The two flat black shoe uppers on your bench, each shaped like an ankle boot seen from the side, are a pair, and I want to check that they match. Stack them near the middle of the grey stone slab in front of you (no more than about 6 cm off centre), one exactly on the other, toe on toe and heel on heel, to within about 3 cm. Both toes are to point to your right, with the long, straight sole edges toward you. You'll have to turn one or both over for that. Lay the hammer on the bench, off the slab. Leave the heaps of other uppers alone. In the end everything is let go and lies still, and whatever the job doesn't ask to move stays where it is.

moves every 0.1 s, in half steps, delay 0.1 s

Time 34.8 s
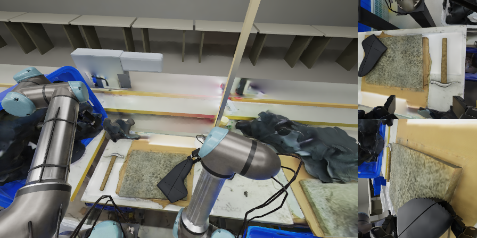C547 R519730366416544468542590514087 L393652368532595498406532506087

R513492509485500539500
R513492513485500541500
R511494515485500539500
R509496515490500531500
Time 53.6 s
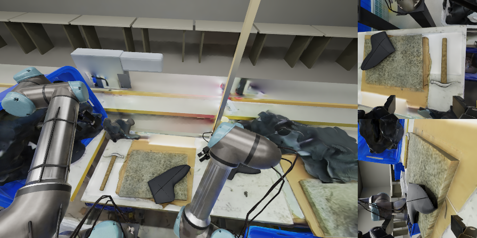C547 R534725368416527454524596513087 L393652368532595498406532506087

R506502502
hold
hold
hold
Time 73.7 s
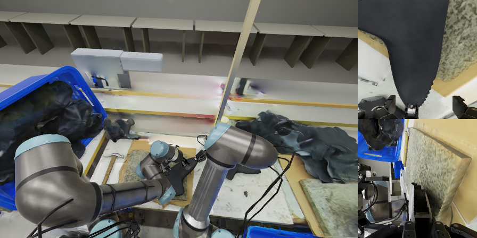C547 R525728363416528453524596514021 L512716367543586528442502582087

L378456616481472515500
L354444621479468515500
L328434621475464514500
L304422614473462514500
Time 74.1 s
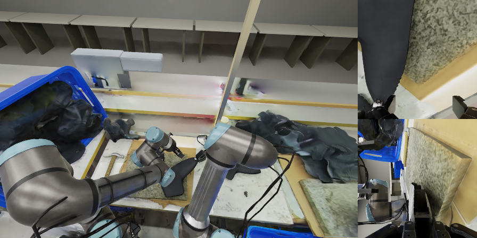C547 R525728363416528453524596514021 L496710382534591525432505573087

L281410602471460512500
L327426573477468509500
L312418558476468506500
L299408543474466504500
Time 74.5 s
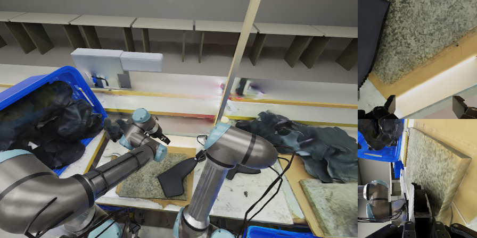C547 R525728363416528453524596514021 L472700392526594520422509562087

L272394528470462502500
L317412516476468500500
L306402500476466498500
L299394481474466496500
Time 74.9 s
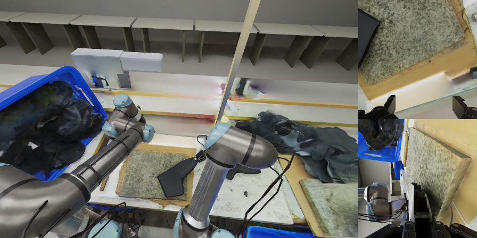C547 R525728363416528453524596514021 L451691395523596513414514550087

L284380460472462494500
L328402463478470495500
L329398447478468493500
L334394431478468493500
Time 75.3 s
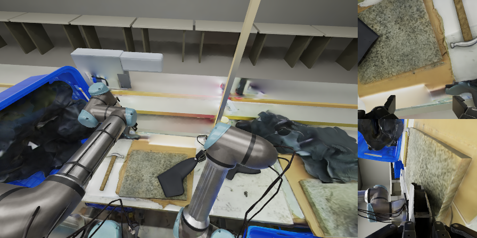C547 R525728363416528453524596514021 L427678391524597506409520536087

L333388417479466491500
L338384405479466489500
L352388398481468489500
L372396402483470487500
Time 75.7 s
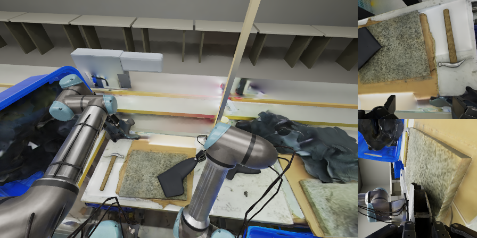C547 R525728363416528453524596514021 L407665381527596501406526520087

L396410409485474489500
L421428425489478491500
L445448444492484494500
L466466464496490496500
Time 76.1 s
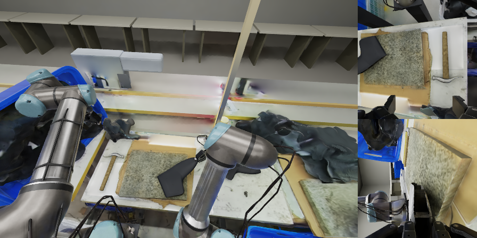C547 R525728363416528453524596514021 L394654369532595498405532508087

L481480481498494498500
L491488491
L496494498
L498496500
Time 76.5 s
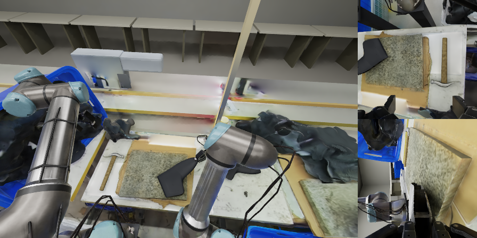C547 R525728363416528453524596514021 L393652368532595498406532506087

hold
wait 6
R496492500502498496490
R486470497507488484490
R470436494518474469490
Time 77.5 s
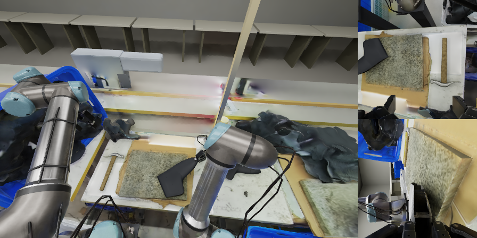C547 R524728363417529453525596515021 L393652368532595498406532506087

R451396489531460450490
R433356484544450433490
R419316477559444420490
R410284466572446412490
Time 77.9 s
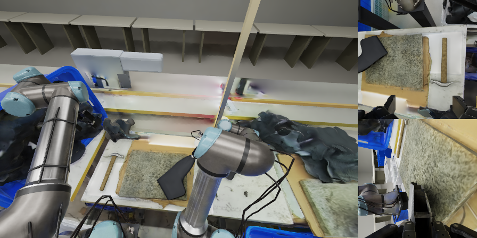C547 R518715362435552445540586532021 L393652368532595498406532506087

R407260454582452411490
R428310461566466434490
R431306453570472440490
R437314448569480450490
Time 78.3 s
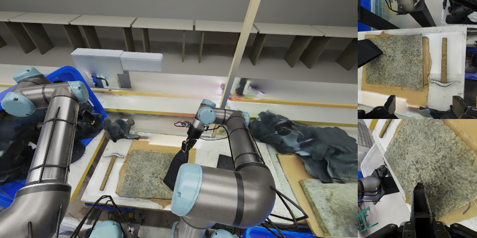C547 R508689357468584456555554563021 L393652368532595498406532506087

R443322444567484458490
R455352451556488468490
R470396464539492480490
R483438477523496487490
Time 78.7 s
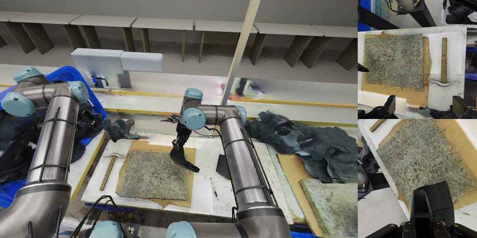C547 R501669351486597479557525578021 L393652368532595498406532506087

R493466488512498495490
R496484496506500496490
R498492498
R500496500
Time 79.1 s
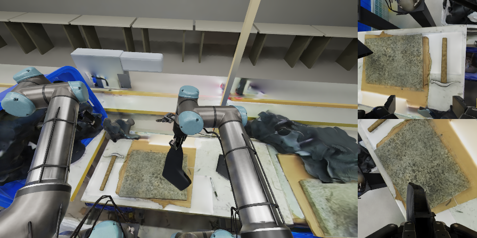C547 R500666349488598483557521579021 L393652368532595498406532506087

hold
hold
hold
hold
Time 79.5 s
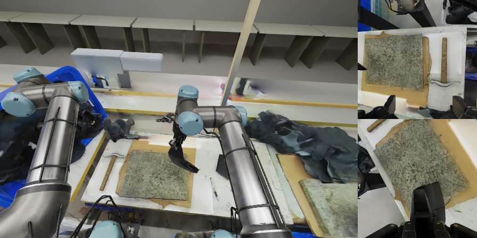C547 R500665350488598483557520579021 L393652368532595498406532506087

hold
hold
hold
hold
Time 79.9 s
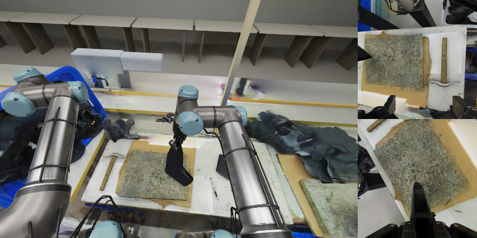C547 R500665350488598483557520579021 L393652368532595498406532506087

hold
hold
hold
hold
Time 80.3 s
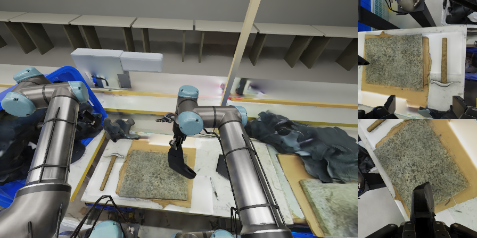C547 R501666350488598483557521579021 L393652368532595498406532506087

hold
hold
hold
hold
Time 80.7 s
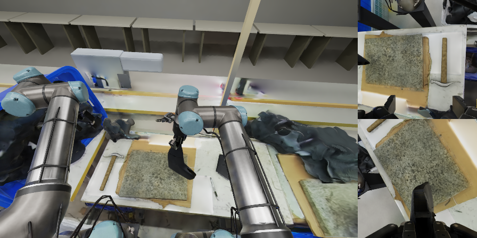C547 R501666350488598483557521579021 L393652368532595498406532506087

hold
hold
hold
hold
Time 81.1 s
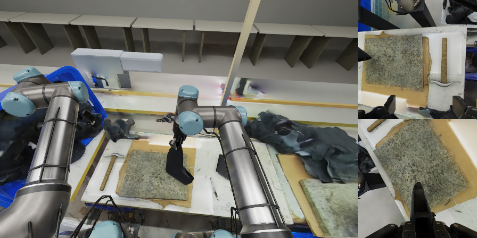C547 R501666350488598483557521579021 L393652368532595498406532506087

hold
hold
hold
hold
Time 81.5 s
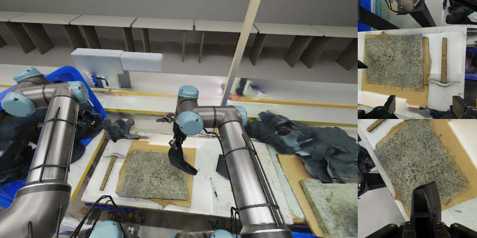C547 R501666350488598483557521579021 L393652368532595498406532506087

hold
hold
hold
hold
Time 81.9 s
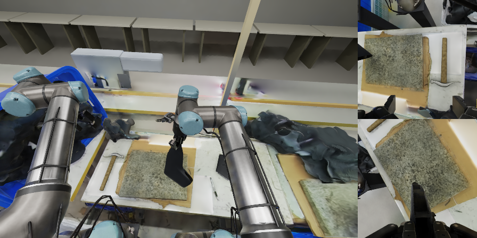C547 R501666350488598483557521579021 L393652368532595498406532506087

hold
hold
hold
hold
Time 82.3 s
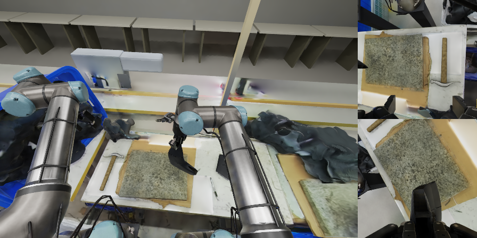C547 R501666350488598483557521579021 L393652368532595498406532506087

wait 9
R496500502500498502490
R490502503502490502490
R477504509506480506490
R463506514509466509490
R447508519513452511490
R430510522517438515490
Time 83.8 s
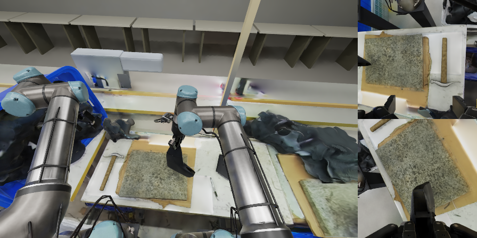C547 R498666351487598485549520585021 L393652368532595498406532506087

R416512523521426517490
R402512524525416520490
R388512523529406520490
R376512520533398522490
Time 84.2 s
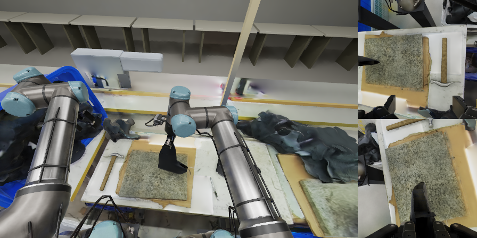C547 R487667354484598489519514597021 L393652368532595498406532506087

R367512516535390522490
R359512509537384522490
R354510503539382521490
R350510496541380521490
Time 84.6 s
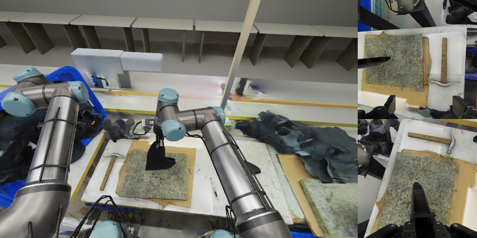C547 R472668356479598495473499596021 L393652368532595498406532506087

R350508488543382521490
R351506482543384521490
R355504475543388519490
R362504471541392519490
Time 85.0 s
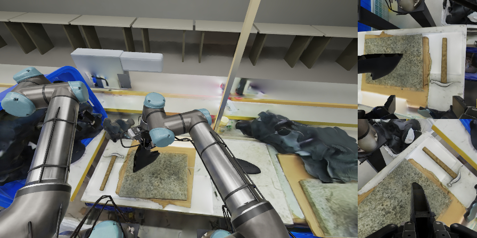C547 R452669354470595501428477565021 L393652368532595498406532506087

R370504468539400517490
R380502464537408514490
R394502465533418512490
R410502468529432512490
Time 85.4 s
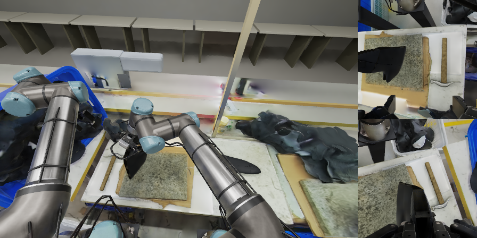C547 R437669350464593503411464528021 L393652368532595498406532506087

R428502471523444510490
R447502479516460507490
R467502486510474505490
R481502491506486502490
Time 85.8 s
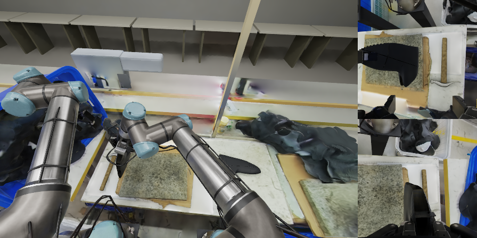C547 R430669348460592503409460509021 L393652368532595498406532506087

R490502495502492500490
R494502498
R496502500
hold
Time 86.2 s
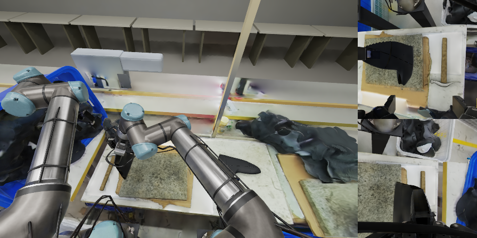C547 R429669347460592502409460506021 L393652368532595498406532506087

hold
R510506503500500502490
R540524507497500508490
R582550509495498516490
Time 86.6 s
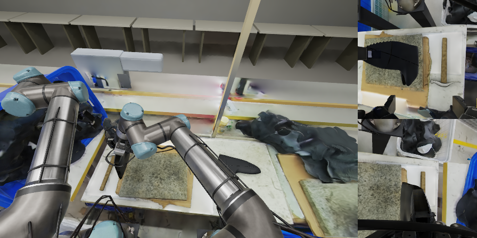C547 R430670347459591502409459505021 L393652368532595498406532506087

R624578510492498524490
R656598506494498534490
R671612495497498542490
R669614485503502548490
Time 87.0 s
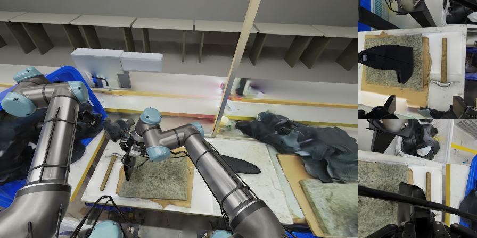C547 R445680348450587498413451506021 L393652368532595498406532506087

R654606478507504551490
R628592474511506545490
R592568478512508537490
R559544484508506525490
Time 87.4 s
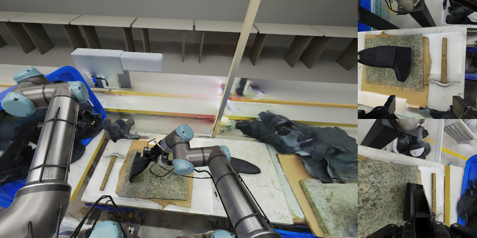C547 R463693346433574502426433505021 L393652368532595498406532506087

R533524490507504514490
R516512495503504508490
R508506497
R504502498
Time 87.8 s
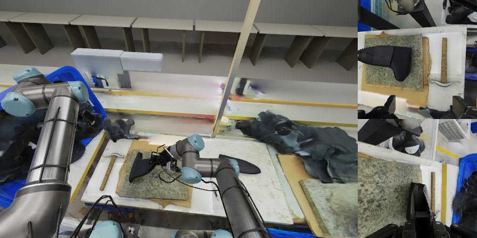C547 R466695345430571504429430504021 L393652368532595498406532506087

hold
hold
hold
hold
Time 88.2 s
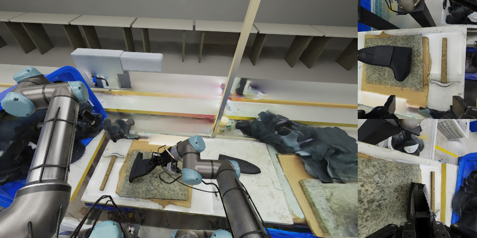C547 R466695345429571505430429505021 L393652368532595498406532506087

R504508502
R516528505498498502490
R531558510498496506490
R549590511495492512490
R565618510495492518490
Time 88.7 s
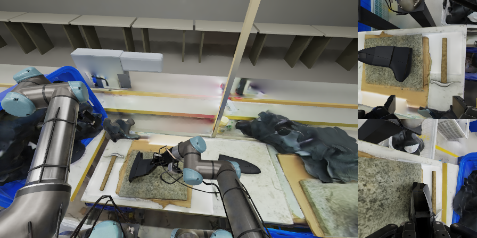C547 R470701346428569503431428505021 L393652368532595498406532506087

R576634505494494524490
R580640497498496530490
R579634491500500534490
R571620485504502536490
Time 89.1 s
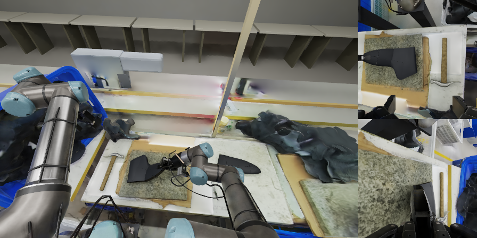C547 R478715346422562501438422504021 L393652368532595498406532506087

R561602482506506534490
R547580481508506531490
R533556484507506522490
R521536489505504516490
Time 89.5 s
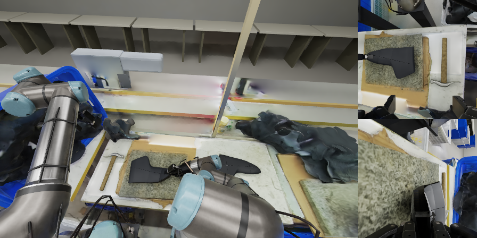C547 R486728344413550504450413503021 L393652368532595498406532506087

R510520493503504510490
R504510496
R502506498
hold
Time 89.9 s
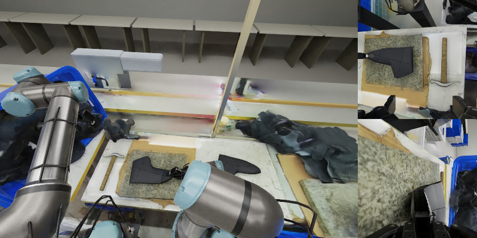C547 R487729343412547506453412503021 L393652368532595498406532506087

hold
hold
hold
hold
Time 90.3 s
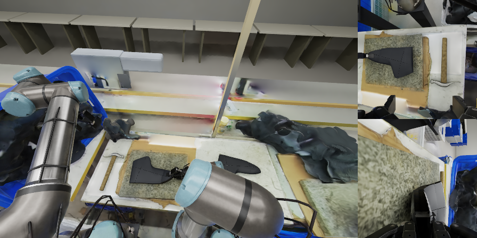C547 R487730343412547506453412503021 L393652368532595498406532506087

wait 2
R500498500500498498529
R500498500500498498529
R500498500500500498529
R500498500500500500529
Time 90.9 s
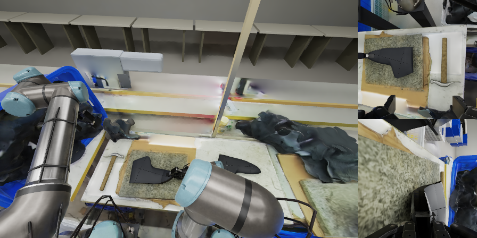C547 R487730343412547506453412503035 L393652368532595498406532506087

R500500500500500500522
R500500500500500500508
hold
hold
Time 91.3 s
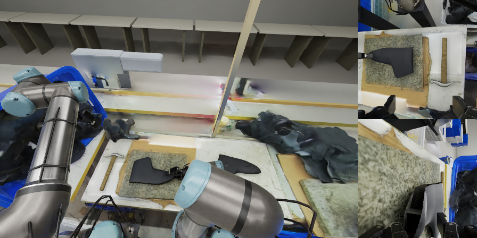C547 R487729343412547506453412503050 L393652368532595498406532506087

hold
hold
hold
hold
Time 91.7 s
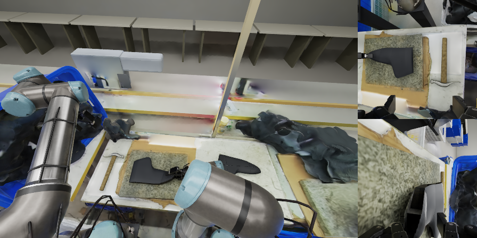C547 R487730343412547506453412503050 L393652368532595498406532506087

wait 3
R502502500
R506504500
R514506499
R524508500
R534508498
R540506499
R536504498
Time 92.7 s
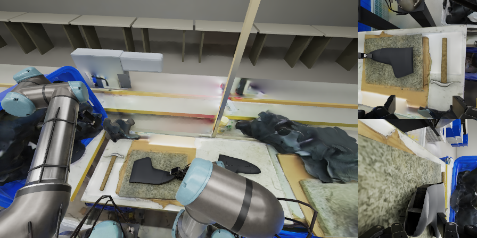C547 R490730343412547506453412503050 L393652368532595498406532506087

R540502499
R542500499
R542500499
R544498499
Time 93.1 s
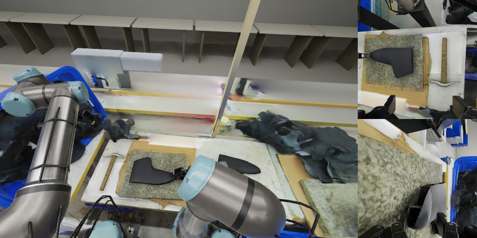C547 R494731343412547505453412503050 L393652368532595498406532506087

R546496497
R546496497
R546492497
R546488497
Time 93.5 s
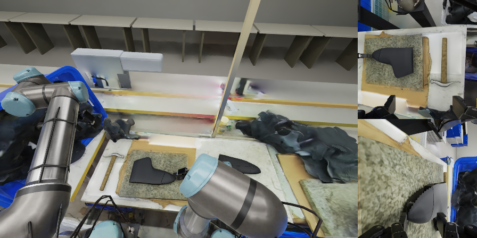C547 R500730342412547505453412503050 L393652368532595498406532506087

R548486499
R536488498
R536484498
R534480498
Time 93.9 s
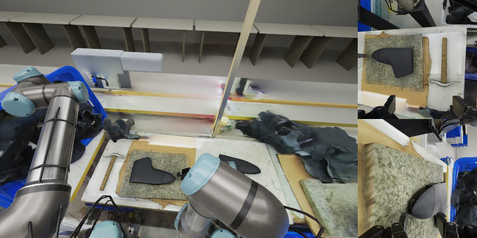C547 R505729342412547505453412503050 L393652368532595498406532506087

R536476498
R534476500
R532470500
R532468500
